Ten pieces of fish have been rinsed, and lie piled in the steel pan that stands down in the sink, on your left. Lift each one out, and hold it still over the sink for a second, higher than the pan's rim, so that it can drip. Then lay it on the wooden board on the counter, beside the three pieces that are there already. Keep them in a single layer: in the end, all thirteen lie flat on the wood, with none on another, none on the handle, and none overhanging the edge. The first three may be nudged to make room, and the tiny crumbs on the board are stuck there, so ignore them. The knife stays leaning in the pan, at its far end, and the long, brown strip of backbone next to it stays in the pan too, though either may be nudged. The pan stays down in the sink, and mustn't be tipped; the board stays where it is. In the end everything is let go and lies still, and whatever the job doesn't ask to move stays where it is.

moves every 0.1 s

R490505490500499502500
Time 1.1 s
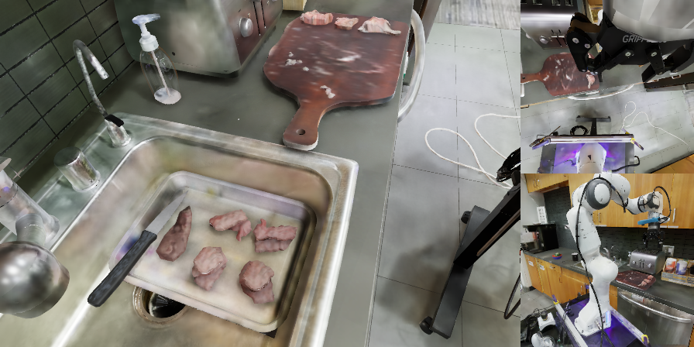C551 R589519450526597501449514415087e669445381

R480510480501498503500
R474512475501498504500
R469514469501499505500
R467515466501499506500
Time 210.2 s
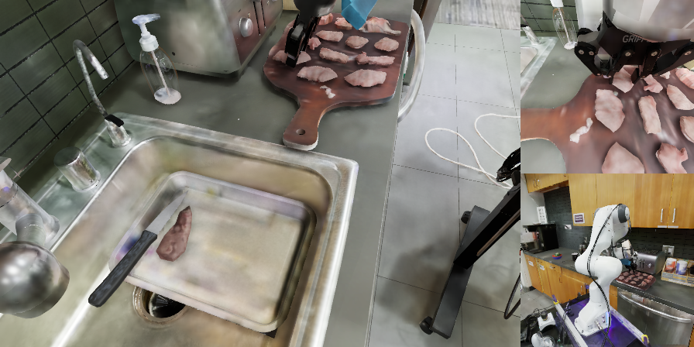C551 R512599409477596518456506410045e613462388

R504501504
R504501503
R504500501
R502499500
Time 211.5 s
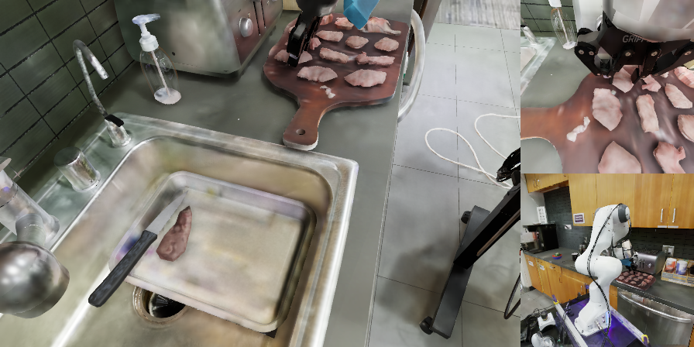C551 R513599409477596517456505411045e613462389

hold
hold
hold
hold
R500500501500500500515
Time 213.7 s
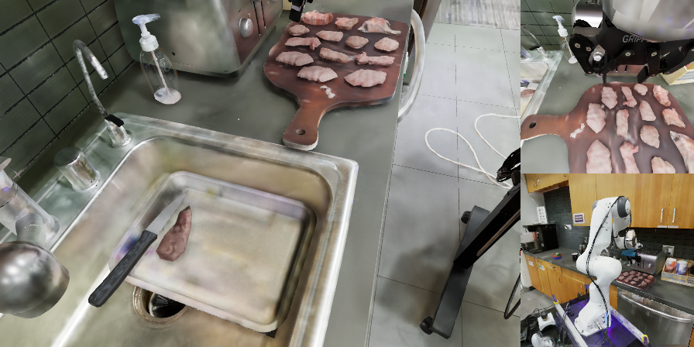C551 R515576416480597512462504408076e627454392

R513450522492491494515
R507470511494493496507
R502486501495495497500
R498498494496497498500
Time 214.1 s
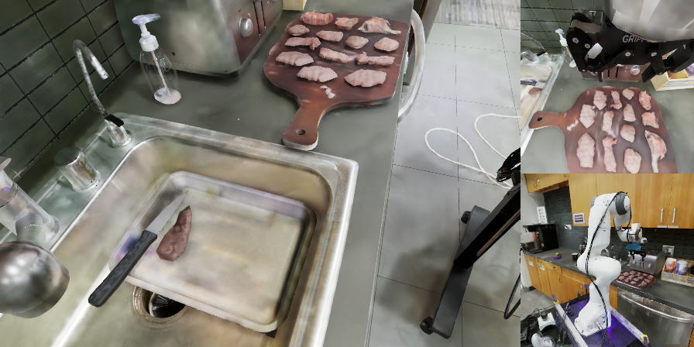C551 R519565423483598509466503406087e634451393

R496503491496498499500
R495503493496498499500
R495503494497498499500
R495503497
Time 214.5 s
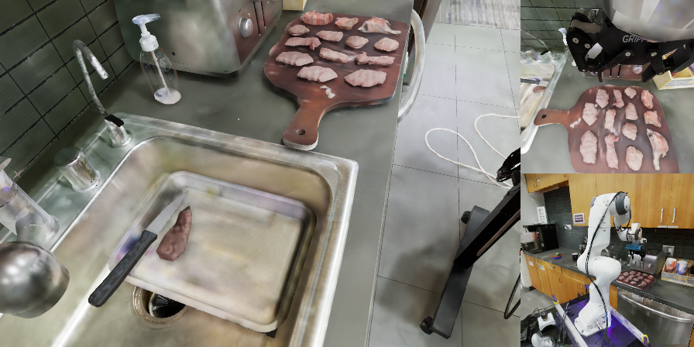C551 R519565421484598506468501405087e634451392

R494502498
R495502500
R496502500
R498501500
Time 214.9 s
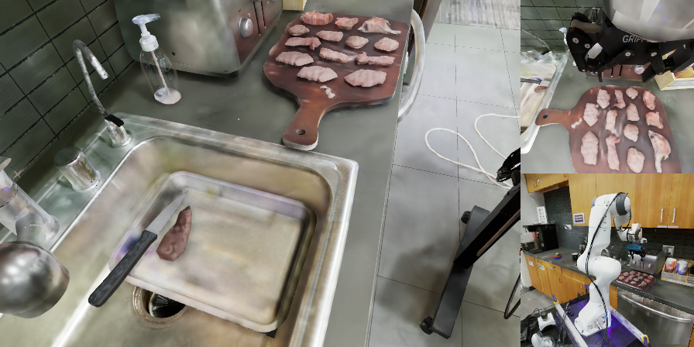C551 R518566421484599505469500405087e633451393

hold
hold
hold
hold
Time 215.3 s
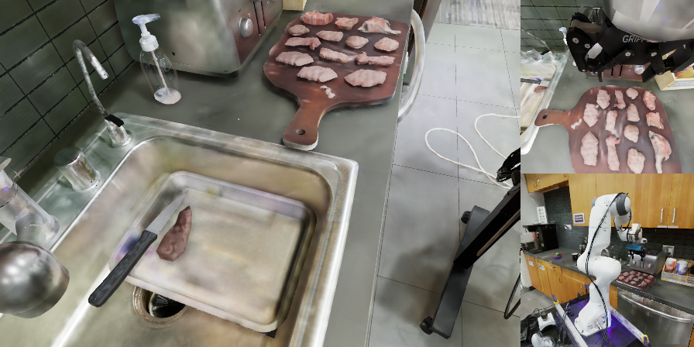C551 R517566421484599505469500405087e632451393

hold
hold
hold
hold
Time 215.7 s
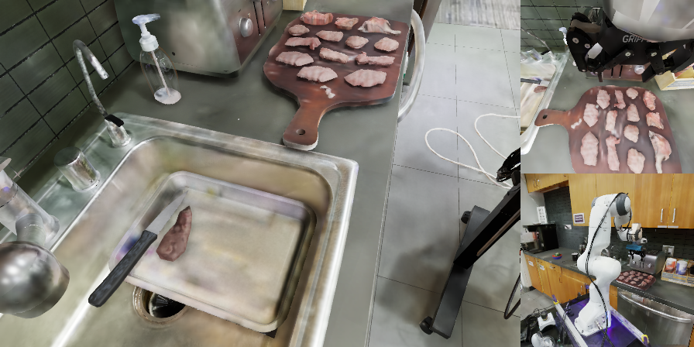C551 R517566421484599505469500405087e632451393

hold
hold
hold
hold
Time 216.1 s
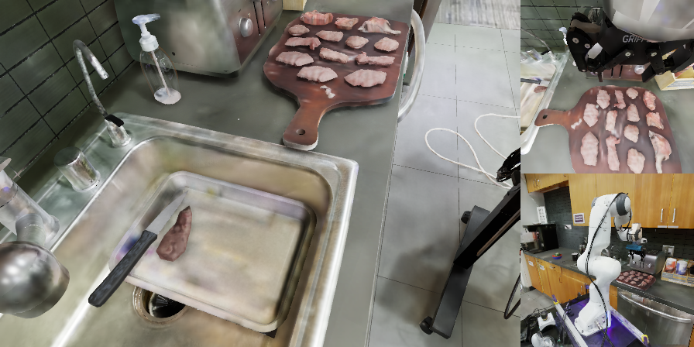C551 R517566421484599505469500405087e632451393

done
